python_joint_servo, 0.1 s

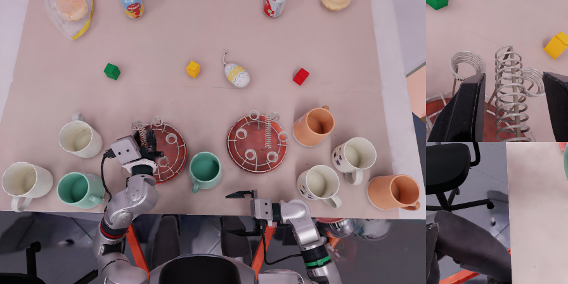R joints 8 -45 5 -23 30 6 74, 146 -69 67, -1 97 -25, 99 -2 -11, 84. L joints -26 30 -4 -39 -83 38 74, 348 148 157, 93 8 -35, 21 -91 35, 33. Camera 137 -5 853, 26 -3 -97, -2 -100 2
right.servo_j([0.146, -0.791, 0.087, -0.406, 0.528, 0.113, 1.299])
right.gripper.move(0.084)
left.servo_j([-0.461, 0.519, -0.068, -0.681, -1.453, 0.666, 1.287])
left.gripper.move(0.033)

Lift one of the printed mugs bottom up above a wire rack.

right.servo_j([0.155, -0.890, -0.038, -0.586, 0.684, 0.280, 1.240])
left.gripper.move(0.036)
